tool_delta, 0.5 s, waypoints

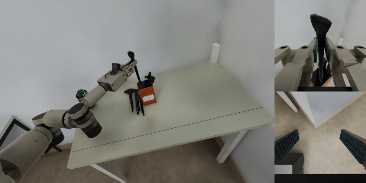R 472 827 -90, 22 91 35, 87 -2 -50, 76. L -105 326 504, 53 13 84, 85 -8 -52, 13. Base. Head 32 50. Camera 624, -18 70 69, 97 25 0

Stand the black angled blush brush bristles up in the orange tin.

R500500500 L493496508497507502487 B500500502 E499500
